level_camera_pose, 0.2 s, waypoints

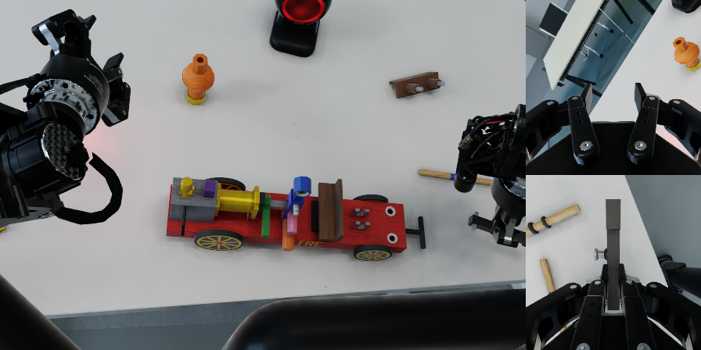R 501 809 322, 27 96 -7, -29 1 -96, 14. L -97 635 465, 11 46 88, 59 68 -43, 53. Camera 883, 15 89 42, 99 -16 0
R625702331527596493471501404014 L476659366511546588559568457053

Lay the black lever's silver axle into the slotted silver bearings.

R616697335516599501462507408000 L488658363525545586569554452044
